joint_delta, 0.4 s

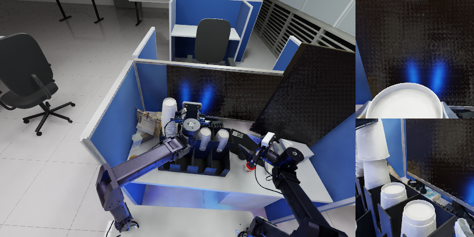R joints -18 69 38 30 -67 -2, 337 -247 290, 65 76 -1, 76 -65 -2, 88. L joints -49 96 85 10 -47 2, 420 29 387, 100 -2 -3, -2 -100 -2, 63. Camera -83 69 869, 68 3 -74, 7 -100 3

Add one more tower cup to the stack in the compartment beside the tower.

L503510374635503500495
